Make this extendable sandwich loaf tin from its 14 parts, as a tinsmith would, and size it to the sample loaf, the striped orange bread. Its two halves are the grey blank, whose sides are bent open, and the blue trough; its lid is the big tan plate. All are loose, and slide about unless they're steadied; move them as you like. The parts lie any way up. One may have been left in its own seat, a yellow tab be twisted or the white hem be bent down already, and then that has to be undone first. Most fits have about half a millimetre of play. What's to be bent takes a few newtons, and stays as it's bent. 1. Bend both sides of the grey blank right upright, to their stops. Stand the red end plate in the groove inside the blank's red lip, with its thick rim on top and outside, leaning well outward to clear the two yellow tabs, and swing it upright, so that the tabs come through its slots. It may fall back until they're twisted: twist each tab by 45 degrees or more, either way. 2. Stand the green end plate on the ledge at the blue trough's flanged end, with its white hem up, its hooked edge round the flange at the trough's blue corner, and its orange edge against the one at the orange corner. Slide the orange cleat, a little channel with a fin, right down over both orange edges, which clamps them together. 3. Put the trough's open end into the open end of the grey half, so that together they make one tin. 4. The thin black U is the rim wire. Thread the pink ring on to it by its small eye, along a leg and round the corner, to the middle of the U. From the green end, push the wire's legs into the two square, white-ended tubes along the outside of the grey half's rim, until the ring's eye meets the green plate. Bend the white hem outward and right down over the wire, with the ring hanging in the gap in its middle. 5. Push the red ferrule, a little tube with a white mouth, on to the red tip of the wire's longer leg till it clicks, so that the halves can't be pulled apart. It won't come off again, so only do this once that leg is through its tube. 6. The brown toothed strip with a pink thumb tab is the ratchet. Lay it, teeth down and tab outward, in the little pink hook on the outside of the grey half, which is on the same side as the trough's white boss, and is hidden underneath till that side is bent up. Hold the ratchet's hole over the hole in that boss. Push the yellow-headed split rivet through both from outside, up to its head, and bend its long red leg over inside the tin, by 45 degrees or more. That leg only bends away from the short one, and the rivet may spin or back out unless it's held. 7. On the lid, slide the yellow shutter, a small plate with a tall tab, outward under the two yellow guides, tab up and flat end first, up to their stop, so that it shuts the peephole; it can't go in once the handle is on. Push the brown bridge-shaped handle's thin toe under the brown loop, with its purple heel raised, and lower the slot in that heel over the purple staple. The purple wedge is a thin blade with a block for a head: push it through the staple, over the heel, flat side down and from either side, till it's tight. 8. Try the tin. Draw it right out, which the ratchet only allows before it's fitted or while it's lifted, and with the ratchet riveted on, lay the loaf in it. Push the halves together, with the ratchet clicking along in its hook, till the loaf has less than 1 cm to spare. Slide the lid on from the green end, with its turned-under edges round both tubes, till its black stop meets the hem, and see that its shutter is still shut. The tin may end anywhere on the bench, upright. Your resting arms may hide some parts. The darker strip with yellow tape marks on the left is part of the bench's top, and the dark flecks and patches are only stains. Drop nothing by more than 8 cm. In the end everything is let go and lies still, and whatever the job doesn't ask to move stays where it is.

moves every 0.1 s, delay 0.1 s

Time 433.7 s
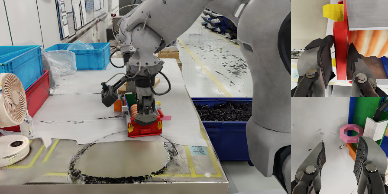C522 R489589475512587452519450415038e544497538 L499589417501600502480499598014e550480374

R502499492499500499500
R502499494
R501499494
R502498493
